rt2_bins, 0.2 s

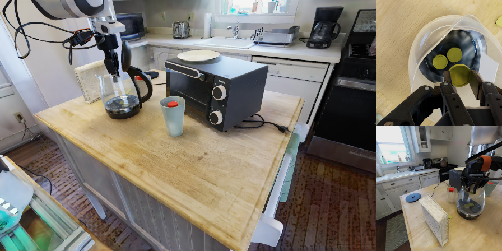R 494 91 156, 0 0 -100, 75 66 1, 30. Camera 33 -565 399, 69 47 -55, 54 -84 -4

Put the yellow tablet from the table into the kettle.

0 128 128 128 128 128 128 254
